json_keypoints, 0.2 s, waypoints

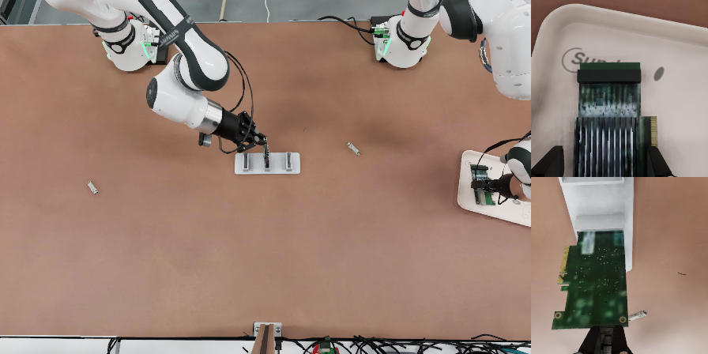R 435 -8 168, 0 70 -71, -100 -1 -1, 13. L 539 728 23, -31 3 -95, 8 100 0, 66. Camera 862 25 1042, -33 -2 -94, 0 100 -2
{"right": {"points": [435.4, -92.8, 252.7, 451.6, -8.1, 167.6, 419.0, -8.4, 167.4]}, "left": {"points": [575.6, 725.1, 136.9, 542.0, 771.1, 22.8, 535.1, 685.6, 22.7]}}

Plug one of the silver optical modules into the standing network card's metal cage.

{"right": {"points": [435.9, -92.2, 254.3, 445.4, -7.1, 169.6, 425.4, -7.2, 169.6]}, "left": {"points": [575.7, 725.8, 137.3, 542.1, 772.0, 23.3, 534.5, 685.9, 23.4]}}
